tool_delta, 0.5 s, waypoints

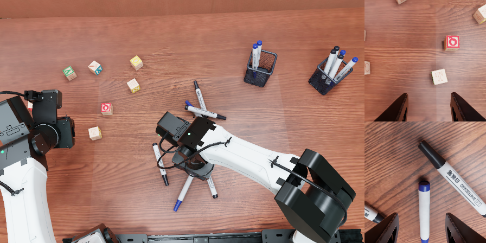R 5 827 170, -6 100 -7, 89 2 -45, 40. L -319 711 259, -1 82 57, 100 0 2, 36. Camera 896, -3 94 35, 100 3 0

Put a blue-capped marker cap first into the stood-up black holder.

R491504569494502500501 L500500500500500500501
